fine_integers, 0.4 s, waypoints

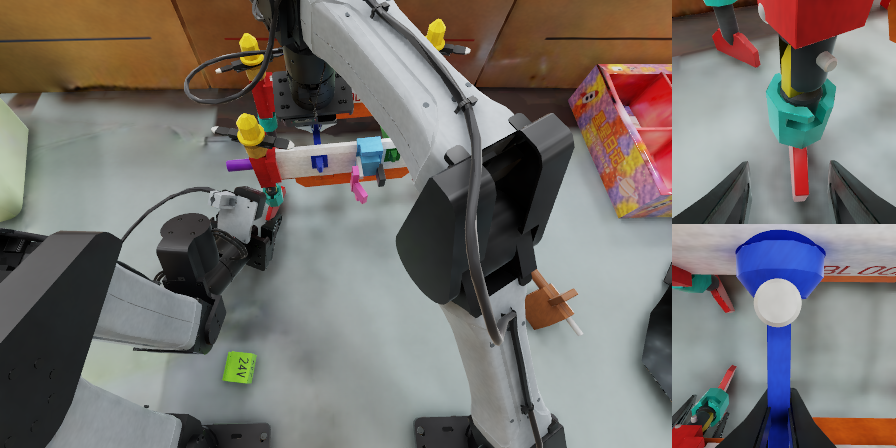R 448 29 152, 25 2 -97, 9 -100 0, 10. L 351 127 29, 83 -35 -44, -39 -92 0, 49. Camera 80 6 553, 43 -1 -90, -3 -100 0
44766,2875,15193,-31049,-1378,-4020,987,35053,12671,2913,24484,-4933,15281,4871

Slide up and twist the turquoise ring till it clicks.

44776,2887,15210,-31049,-1355,-4011,0,37124,11532,5362,21024,-7646,16396,4970
